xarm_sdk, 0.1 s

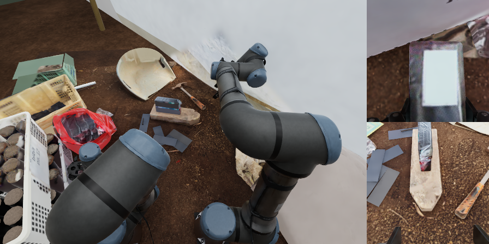R 615 -282 247, 14 48 -86, 96 -27 0, 88. L 240 361 17, -3 27 -96, 100 10 0, 66. Camera -106 -62 919, 62 -4 -79, -7 -100 0
right.set_servo_cartesian([615.4, -282.1, 247.2, 179.9, -30.3, 74.2])
right.set_gripper_position(850)
left.set_servo_cartesian([239.5, 360.5, 16.7, -179.8, -15.9, 95.5])
left.set_gripper_position(637)

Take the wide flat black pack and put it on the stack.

right.set_servo_cartesian([615.4, -282.1, 247.5, 179.9, -30.3, 74.2])
left.set_servo_cartesian([241.8, 347.6, 67.1, -179.5, -16.0, 95.4])
left.set_gripper_position(245)
